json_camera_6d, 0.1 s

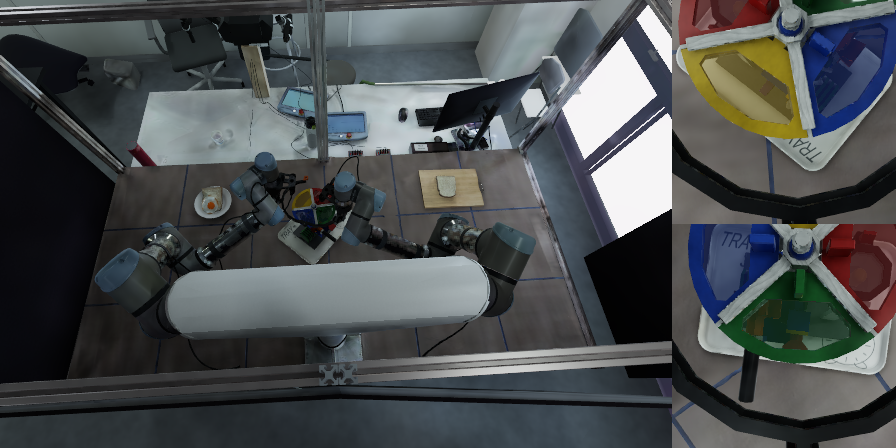R 29 -28 1493, -1 41 91, 52 -77 35, 10. L -262 -106 1522, 0 41 91, 1 91 -41, 10. Camera 1651, 0 -42 -91
{"right": {"position": [0.029, -0.028, 1.493], "rotation": [-0.852, -0.481, 0.208, 0.524, -0.775, 0.354], "gripper": 0.010}, "left": {"position": [-0.262, -0.106, 1.522], "rotation": [1.000, -0.007, 0.006, 0.009, 0.914, -0.405], "gripper": 0.010}}

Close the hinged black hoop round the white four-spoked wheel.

{"right": {"position": [0.031, -0.012, 1.496], "rotation": [-0.813, -0.534, 0.233, 0.583, -0.739, 0.338], "gripper": 0.000}, "left": {"position": [-0.270, -0.091, 1.528], "rotation": [0.997, -0.068, 0.034, 0.077, 0.911, -0.406], "gripper": 0.000}}
